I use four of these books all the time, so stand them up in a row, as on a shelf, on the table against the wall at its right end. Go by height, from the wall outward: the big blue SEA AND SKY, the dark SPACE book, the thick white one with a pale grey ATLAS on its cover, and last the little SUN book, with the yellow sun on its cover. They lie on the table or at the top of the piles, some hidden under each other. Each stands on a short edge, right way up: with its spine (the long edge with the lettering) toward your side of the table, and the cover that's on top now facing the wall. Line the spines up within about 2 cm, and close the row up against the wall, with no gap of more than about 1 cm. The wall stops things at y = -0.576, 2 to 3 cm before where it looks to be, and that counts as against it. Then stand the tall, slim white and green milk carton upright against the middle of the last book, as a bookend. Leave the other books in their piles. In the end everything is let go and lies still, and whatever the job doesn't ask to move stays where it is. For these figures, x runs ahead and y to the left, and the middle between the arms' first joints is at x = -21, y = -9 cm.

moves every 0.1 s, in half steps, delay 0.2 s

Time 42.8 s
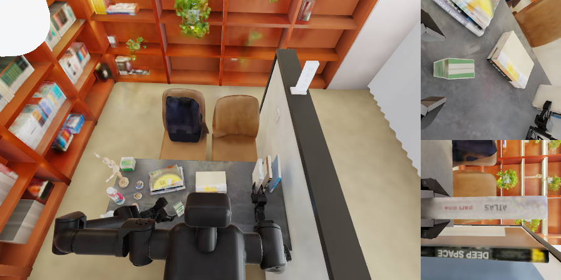C555 R585832391505500600600500495026e580781277 L451819343555571544562500422081e370717287

R505508503
R504508501
R504508501
R504508501
R504508501
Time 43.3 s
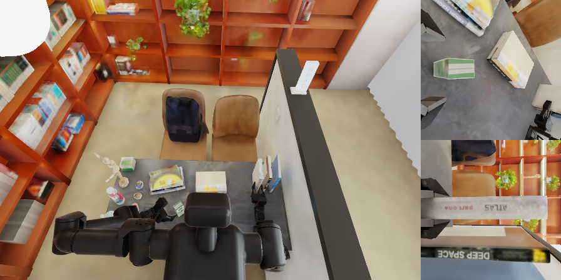C555 R585832391505499600600500495026e579781278 L451819343555571544562500422081e370718288

R504508501
R504508501
R504508501 L505506503
R504508501 L510512505
R504508501 L522526514
R504508501 L530538521
R504508501 L535540524
R504508501 L536540526
R504508501 L528530520499500498460
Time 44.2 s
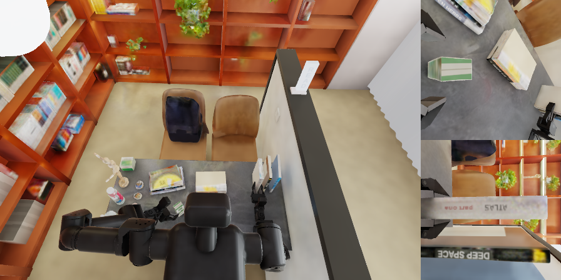C555 R585832391505499600600500495026e579781278 L456825347555571544562501422081e372724293

R504508501 L519518513499500498460
R504508501 L509508508499500498460
R504508501 L505502503500500500460
R504508501 L504500501500500500460
R504508501 L504500501500500500460
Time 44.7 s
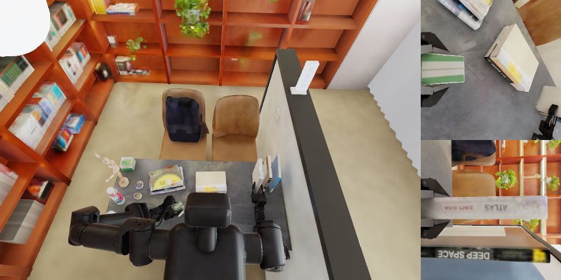C555 R585832391505499600600500495026e579781278 L459830350555571544562500422041e374730297

R504508501 L503500501500500500461
R504508501 L503500501500500500461
R504508501
R504508501
R504508501
R504508501
R504508501497502499514 L502486499
R504508501497502499513 L500472500
R504506501498502501511 L517446520506514498490
L532432538510528499490
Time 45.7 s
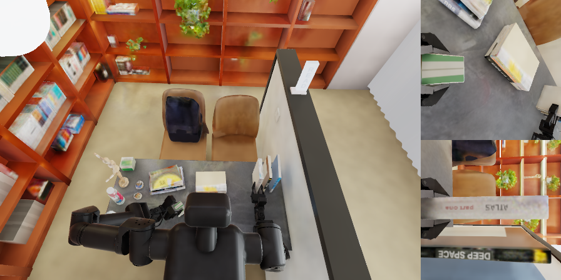C555 R586833391505501600600500495035e579781278 L460828349555572543562499422040e374729298

R502498493 L549430558518540498490
R501498483 L556440566520548497490
R500500456 L563450570518550498490
R500500437 L564454571519550500490
R463486441501484497500e537484446 L566464571516550503490
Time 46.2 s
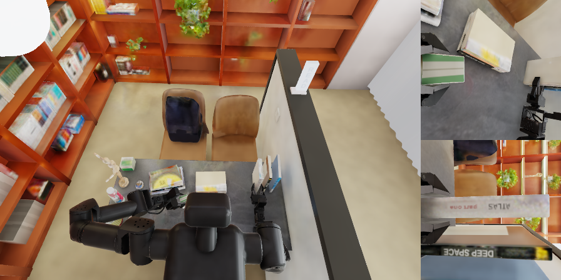C555 R585833389506500600600501494037e580781276 L470816358568568529533507406040e375728303

R428466454503466497500e547480451 L569472568510550505490
R395454482503452497507 L573480566506552506490e566542583
R381456497503448495507 L575484568507552508490e580542587
R374460515502448493519 L585484566505548509490
R375470523499450492516 L592480562504550513490
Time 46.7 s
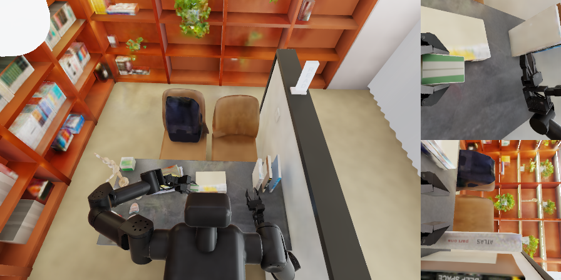C555 R566825379476499597597498524042e588777267 L487811375570571496480514403040e391736324

R372470528499450490520 L601468561507548515490
R373474530498448488513 L606464558507546515490
R378478526498450488509 L582470542506534511490
R384480526496452487500e494502559 L554478528504520507490
R415486518496466489500 L520490515502510506490e535502511
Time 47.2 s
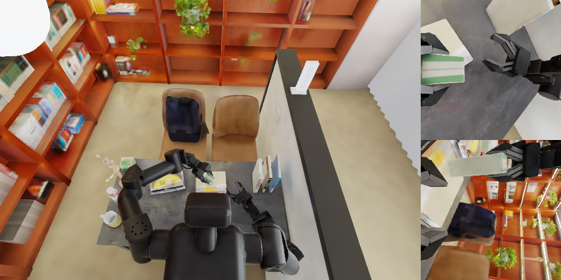C555 R536821384438505579578492562067e593776275 L508806386555579474444512418040e416739344

R446482516500480494500 L508494506e513506500
R472496505499490498500
R489494504
hold
hold
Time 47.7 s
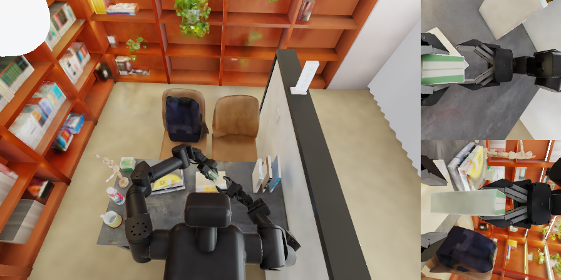C555 R520818388423512563562489578069e592776284 L513804389551581471438511422040e425738347

hold
R494502502
R487502506
R473500515500498500500
R463500523
R459500528
R459500528502498499500
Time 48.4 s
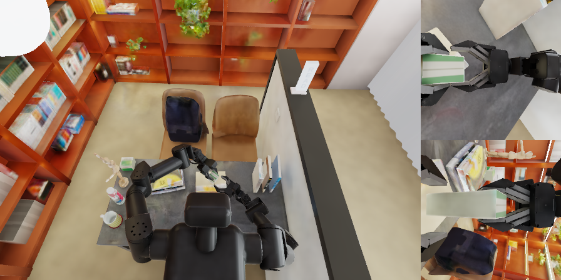C555 R516819390423512563562489578069e589777286 L513804389551581471438511422040e425738347

R471500520502498499460
R482498515500498500460
R492500507500500500460
R497496505501500502461
R501496502501500502462
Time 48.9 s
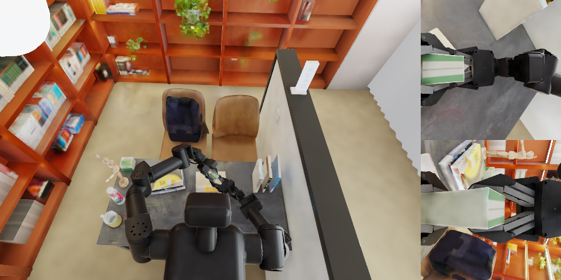C555 R509819394422512561560489579039e584778291 L512804390551581472439511422040e425738347

R501496502500500500462
R501496502500502500462
R501496504
R501496502
R501496502
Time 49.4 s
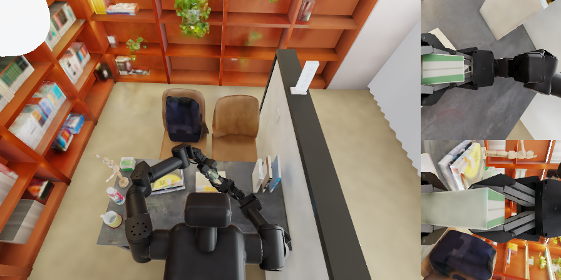C555 R509819394422512561560489579039e583778291 L512804390551581472439511422040e425738347

R501496502
hold
L499502498500500500529
L499502498500500500529
L500502500500500500525
L497502505500498500508
L490492508
L486480509
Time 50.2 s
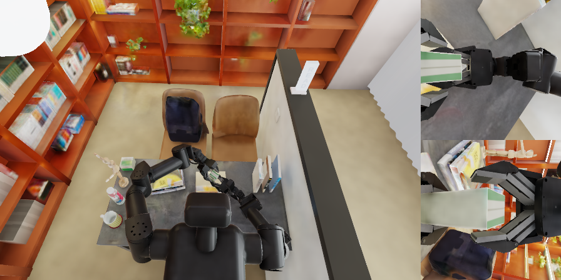C555 R509819395422512562561489579039e583778291 L513804389551581471438511422067e424738347

R509512497 L467456522
R519522494500502500490 L454436532502494499500
R546514497496522499490 L450462546500472500500
R564496502492538501490 L451498550497454503500
R576492500491544503490 L454524545495450504500
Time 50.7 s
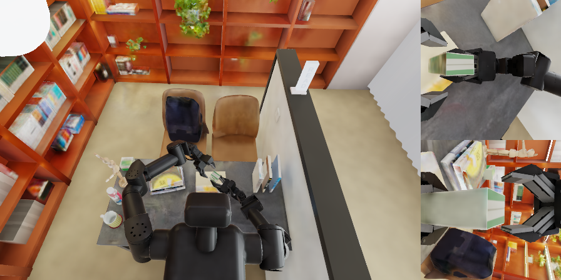C555 R512821395425512565564489576039e584778290 L506796393552581473442511419067e420735347

R580496499489546504490 L459530541494448502500e472522478
R580510499488548502490 L460534539492448503500e478528478
R580518499490548501490 L462534538492448503500
R578532499489548504490 L460534539495448504500
R577542502489548504490 L456532538495448504500
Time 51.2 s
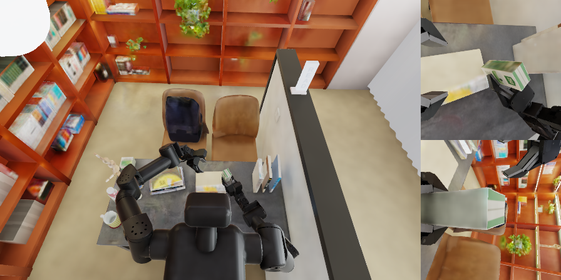C555 R535821397463519591592496539039e587778276 L495803406557582498490504401067e412738342

R577556504488548502490 L450532534495448504500
R579568503488548502490 L448532532495448504500
R556570511492530503490 L442532530497450503500
R533566523496514501490 L440532528497448505500
R518552523 L435534526496448506500e504542475
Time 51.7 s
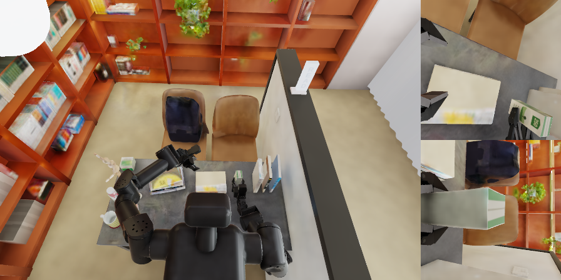C555 R555835399500526596600500500039e579781273 L483811416550584521537502407067e410744338

R505538515 L436534523497450505500e511546475
R500530506 L433536520497448503506
R499526503e499498528 L428536518497448503506
R496518501e506498523 L426532518497446505506
R496512499 L429534513497446503500
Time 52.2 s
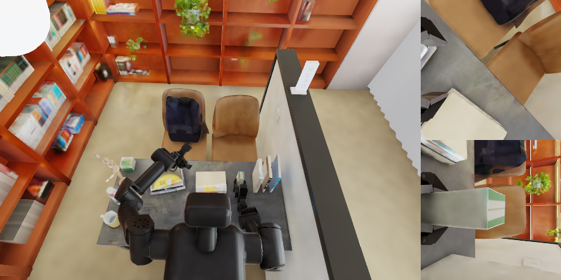C555 R558844402503527596600501497039e573782280 L466819422532587538572504431070e412752333

R497510497 L430530511497448499500
R499510496 L427530508497448497500
R498510494 L424528506497446497500
R496510495e511496509 L425528504496446495500
R496510495e514496510 L427526501496448493500
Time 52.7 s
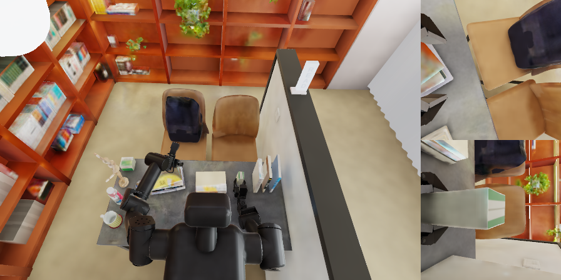C555 R558845403503526597600500497039e574782284 L444826427506587548597506478074e418761328

R496510495 L425522502497448492500
R498510494 L429520503499448492500
R498508494 L433520501499450492500
R500508494 L454516501498466494500
R500508494 L470510499499478496500
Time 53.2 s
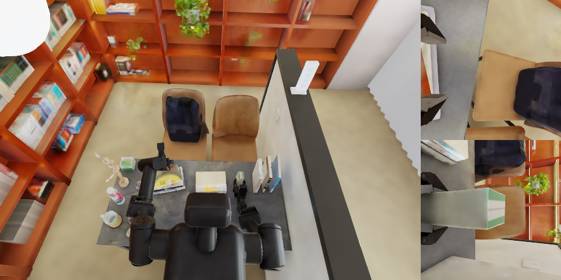C555 R558845403503526597600500497039e575781285 L425831429488588546597501524074e424765326

R500510494 L486502503499490498500
R500508494e511496507
R501508496e510498505
R499508496
R501508496
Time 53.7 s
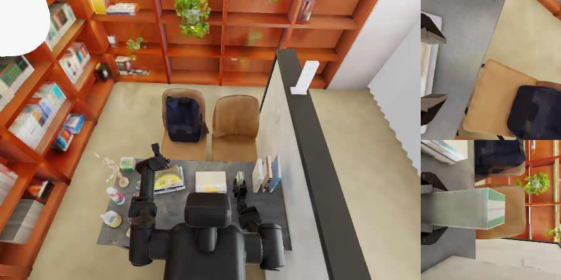C555 R558845403503526597600500497039e576781285 L421832429485589544594500533074e425766327

R501508496
R501508496
R501508496
R501508496497500499519 L500512500
R501508496497500499519 L500526500
R499506496498500501517 L502538493498498501500
R501496502503500501505 L503544489496498499500
R502490493 L513532470489500497500
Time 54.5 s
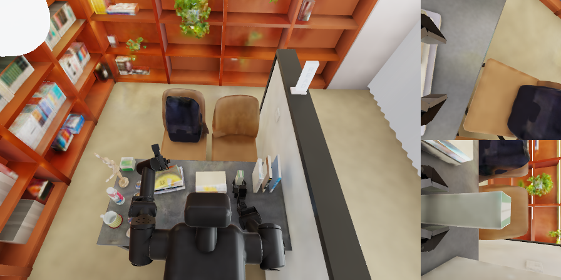C555 R557847402502528596600500498053e576781285 L421835429485589544594499533074e426765327

R498488482 L516512454484500495500
R498482456 L522504446483500493500
R497476435e548488442 L520508439481500494500
R483474417e545486432 L518510452485500494500e491508486
R465472408 L509508472492500496500e486504490
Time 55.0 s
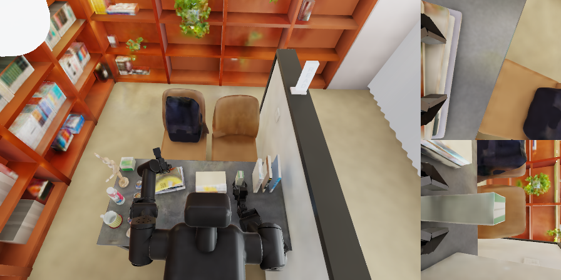C555 R558843394503527596600500497056e580780278 L425840417489595531594500534074e427767326

R461480429 L491490492
R469490451 L489474506
R485492480 L494442506503502509500
R494498494 L501418496509506514500
L518438477517514526500e490534444
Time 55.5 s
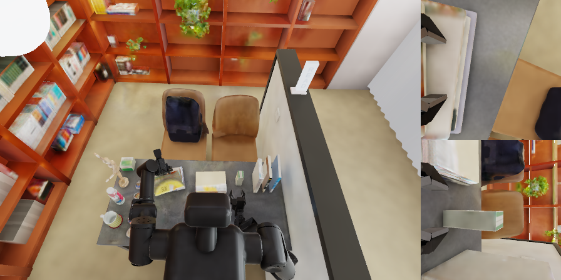C555 R550839379502527596600500498056e586778267 L425835415488595527594502533075e425769322

L519466462522518539500e475540420
L521488444519522544500
L521486444519522544500
L524488439517522545495
L525492437515524544495
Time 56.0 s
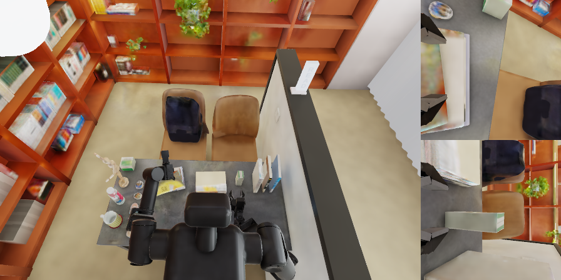C555 R550839379502527596600500498056e586778266 L430823407465581548594528521075e422775309

L525500430510526543488
L522502427507526546490
L525508422504526545483
L525512422503528546488
L525516429503528546485e492504452
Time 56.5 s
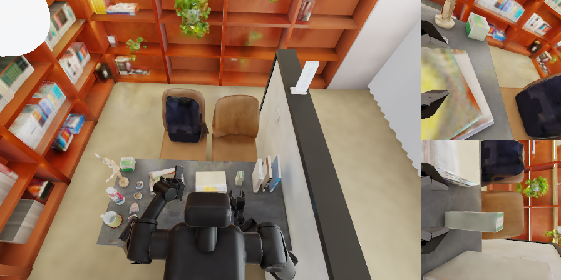C555 R550838380502527596600500498056e586778266 L435821391449557564578562507058e417778294

L525518435503528546490e500506456
L531530441501528542489
L528532453502528544493
L523536469504528545494
L523538482506530542500e512504498
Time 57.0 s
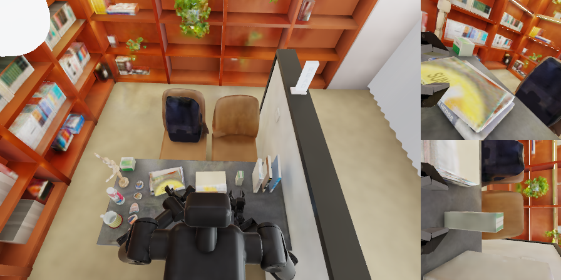C555 R550838380502527596600500498056e586778266 L440824378447534578550587496041e415778287

L522542489506530544500e518508498
L528552484504528543500
L525542492505524534500
L518528498505520528500
L510514499503512516500
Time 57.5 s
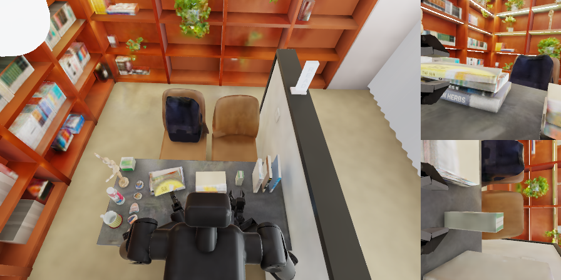C555 R550838380502527596600500498056e586778266 L446835374461509592508599494037e417779288

L506504500e508504491
L504496501e505504490
L502504493
hold
hold
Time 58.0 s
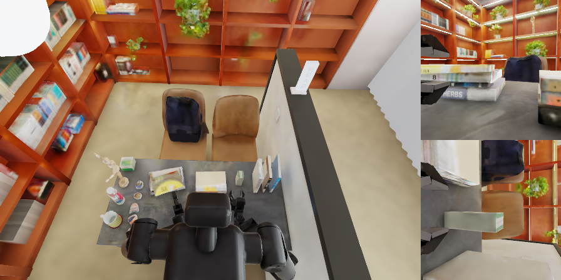C555 R550838380502527596600500498056e586778266 L447837374465505594501600495037e419779289

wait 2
L500498506
L497494511
L491494528
L484494541499500498500
L480496547
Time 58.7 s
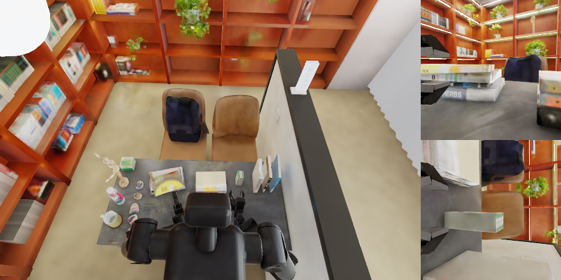C555 R550838380502527596600500498056e586778266 L447837376466506594502600494037e419779290

L480498547e504498518
L484500535e506500511
L488500521
L496500512500498500463
L498498507501498502463
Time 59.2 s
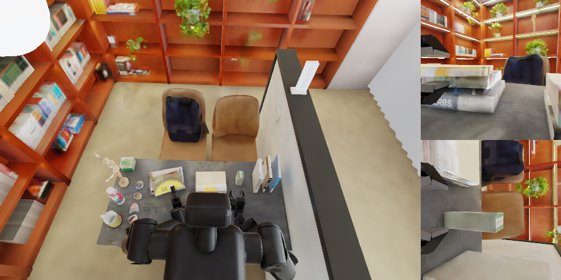C555 R550838380502527596600500498056e586778266 L444837385466506594502600494037e419778294

L499498503500500500477
L499498503500500500483
L497498503500500500483
L496500501500500500483
hold
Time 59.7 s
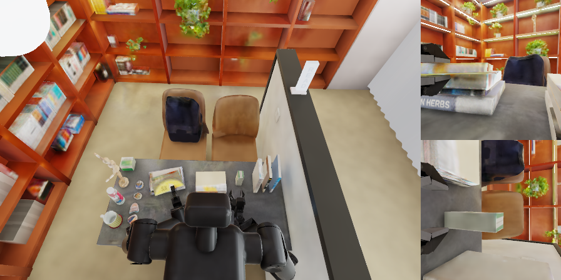C555 R550838380502527596600500498056e587778266 L444836385465506594502600495018e419778294

R503484501499502498500 L498486501
R506468504500504494500 L498474501
R511434513501506489500 L505442509501504508490
R515408518501510485500 L512418517498508513490
R515384525503512482500 L533416535496520525490
R514380523501512483500 L547430547492528534490
R503372520501508485500 L547442547496528533490
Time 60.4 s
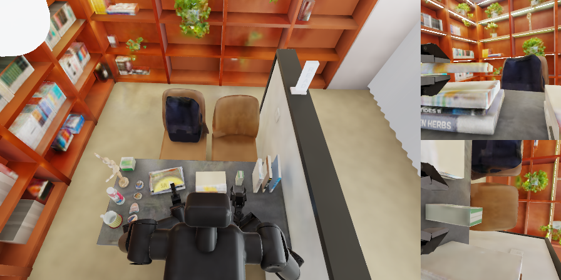C555 R553821383513527595599488490056e592775266 L446825388471509595492599489018e414775299

R491372516499506485500e503500509 L540444546501524527490
R471376508499504490500e485510513 L535456535500518525490
R458378501499502496500 L532464525499514523490e506506492
R443384494497498499495 L540478514497516530490e511506501
R436386492496496499500 L552480512499520536490
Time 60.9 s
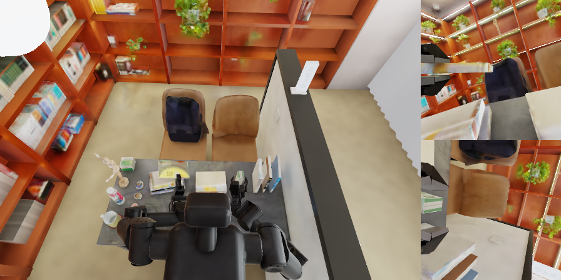C555 R549791385522528594596476485056e592775270 L455814397486508599467594488018e412769313

R418402487496490506495 L564482515506522542490
R408412489497488509500 L567482518511520545490
R397456488497482516500e429520528 L571490512516518547490
R387486489501476521500 L576494506522520547490
R418508489499480515500 L577502502522520547490
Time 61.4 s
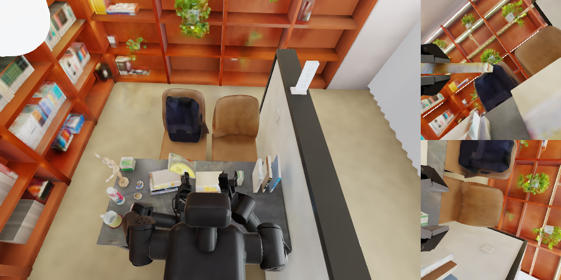C555 R531771382514533593597478493051e580781280 L468812399499504600437578496018e418769318

R447510492497488509500 L580502501520518548490e544516498
R476506497497494505500 L587496501521514550490e536514494
R489504499 L577498497518506547490
L595472489509492541490
Re513496513 L611444484505480534490
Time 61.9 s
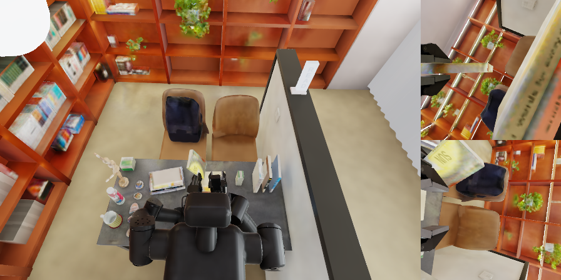C555 R516770380499534594599488505051e575782281 L490813398517490598409536519018e431770323

Re515496514 L620420479504476524490
L611416480501472516490e563496513
L585436484501482508490e547510491
L551462487499486503490
L521486493499492503490
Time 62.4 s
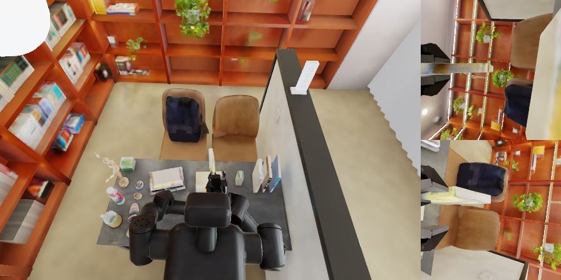C555 R516770380499534594599488505051e576781282 L515798394497490599401512498018e442767328

L513490496e506506494
L504496499e497506492
hold
hold
L503496501
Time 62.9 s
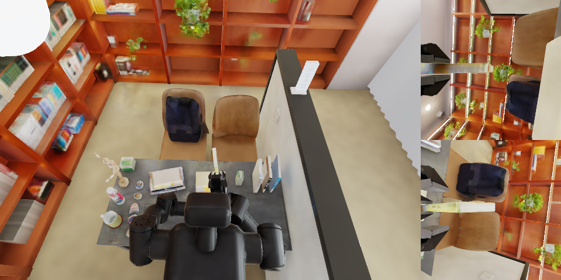C555 R516771380499534594599488505051e577781283 L517797393493491599401511494018e446769327

L503496501
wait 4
R500504506
R498506513
R497512528
R497516543
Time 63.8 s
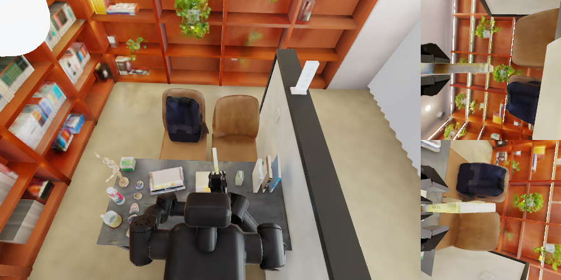C555 R516771381499534594599488505051e577781283 L517797393493491599401511494018e446769327

R499516549
R499514549
R499510536502502499460e506494530
R500506525502502499460e508494525
R499502511499500498461
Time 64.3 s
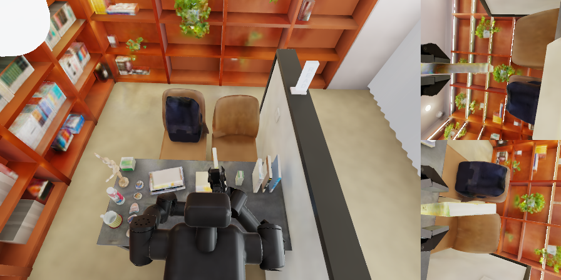C555 R515776392499534594599489505039e576781289 L517797393493491599401511494018e446769327

R499500503500500500480
R501498502500500500482
R500500500500500500482
R500500500500500500482
hold
L500500500500500500530
L500500500500500500530
L500502500500500500524
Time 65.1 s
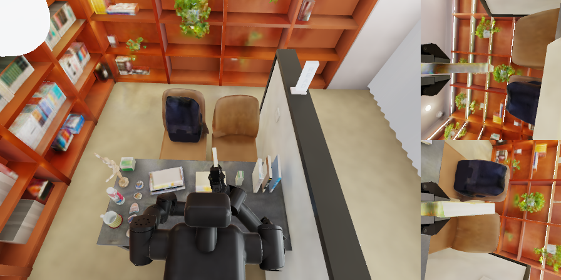C555 R515776393499534594599488505018e577780291 L517797393493491599401511494023e446769326

R501494502 L499502498500500500508e494518475
R501494502 L500504487e491524465
R501496502e512494511 L493514473
R503494514e511492520 L497506446
R509494528 L496504425
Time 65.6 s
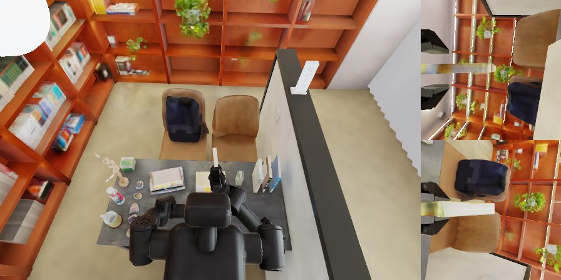C555 R515776393499534594599489505018e577780291 L517797391493491599401512494047e442772322

R551480508494510502490 L454490437503508495500e426524449
R590468487489518506490 L411474460504512488500e379512448
R611462472489520510490 L376484476497500499500
R616468463485520513490 L383486478494496508500
R599492450480512528490 L417488485497494509500
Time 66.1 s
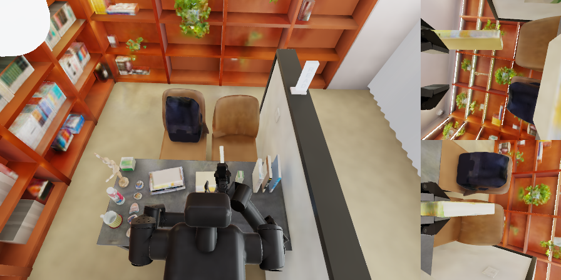C555 R527772393505540592600491499018e579779291 L506794378497490599401516499047e430774315

R575514441475506540490 L446492491503494508500e455500460
R566548427482500534490 L477494495e480510458
R566566421489498525490e565466348 L489504497
R566588413495498504490
R567590417504500488490 L501496502
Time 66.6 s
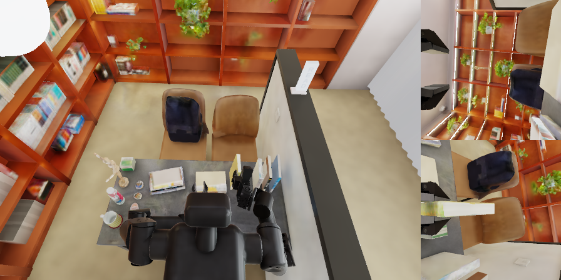C555 R547775379496554584598517494018e584778271 L490792375493491599401512494047e415772309

R556596410508496485490 L501496502
R552600409507496483490 L501496502e497508478
R552608434505498484490 Le497508478
R554610461505498484490 L497502497
R538576532503498491490
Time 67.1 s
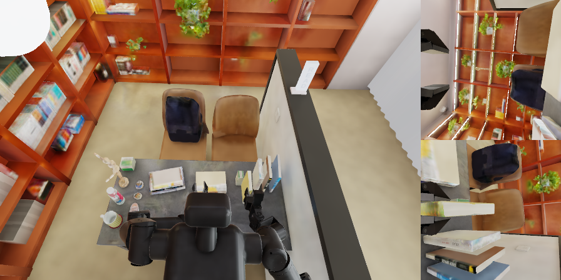C555 R565797361501544590600505497018e596761237 L490792375493491599401511494047e415773307

R516544592499500498490
R506502626506500500490
R502498620
R499500599e479550583
R499500585e477538571 Le499506485
